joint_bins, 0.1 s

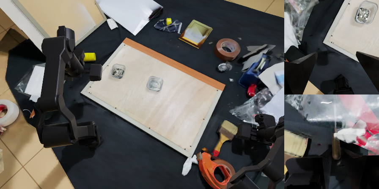R joints -3 144 127 -66 -4 -35, 517 -250 19, 14 7 -99, 52 -85 2, 16. L joints 54 74 69 -77 0 10, 134 416 166, 8 10 -99, 70 -71 -2, 86. Camera 50 -28 822, 29 30 -91, 72 -70 0

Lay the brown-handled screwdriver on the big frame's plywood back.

130 125 130 123 128 130 33 128 128 128 128 128 128 255
